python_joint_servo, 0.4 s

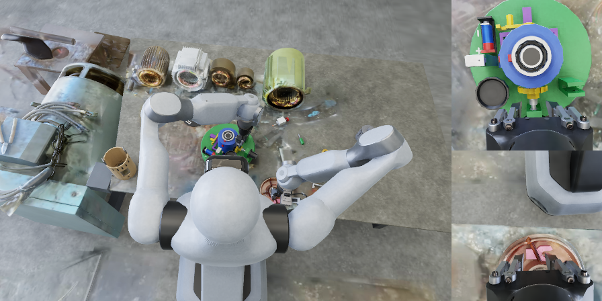R joints 53 42 -132 130 -31 1 -43, 235 -250 25, 0 -1 -100, 4 100 -1, 36. L joints -40 -86 88 -75 147 -32 -64, 474 -75 131, 1 1 -100, 86 -52 0, 42. Camera -170 2 1291, 46 0 -89, 2 -100 1
right.servo_j([0.929, 0.730, -2.305, 2.272, -0.534, 0.020, -0.748])
right.gripper.move(0.036)
left.servo_j([-0.698, -1.508, 1.533, -1.317, 2.563, -0.555, -1.118])
left.gripper.move(0.042)

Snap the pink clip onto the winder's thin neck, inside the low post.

right.servo_j([0.906, 0.740, -2.295, 2.254, -0.532, 0.023, -0.740])
right.gripper.move(0.000)
